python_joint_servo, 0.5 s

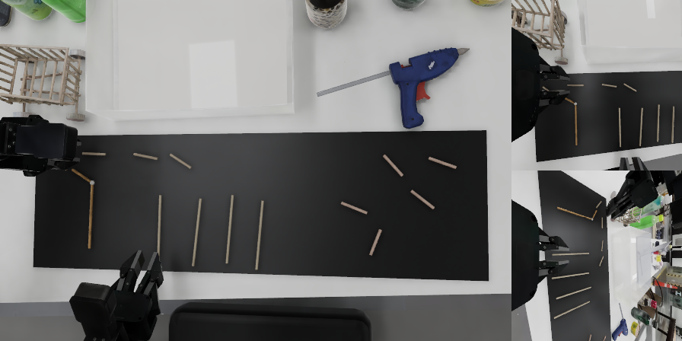R joints -7 -1 63 -93 -49 18 -77, 343 98 62, 70 -7 -71, -10 -99 0, 21. L joints -48 33 -59 -61 -17 14 -73, 527 237 56, -2 -20 -98, -100 8 1, 22. Camera 444 -207 862, 5 16 -99, -1 -99 -16
right.servo_j([-0.124, -0.018, 1.091, -1.622, -0.863, 0.315, -1.347])
right.gripper.move(0.021)
left.servo_j([-0.841, 0.575, -1.031, -1.062, -0.297, 0.248, -1.277])
left.gripper.move(0.022)

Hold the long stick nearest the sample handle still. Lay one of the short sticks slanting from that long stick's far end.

right.servo_j([-0.179, -0.039, 1.120, -1.527, -0.893, 0.280, -1.242])
left.servo_j([-0.834, 0.512, -1.046, -0.975, -0.308, 0.225, -1.230])
left.gripper.move(0.020)
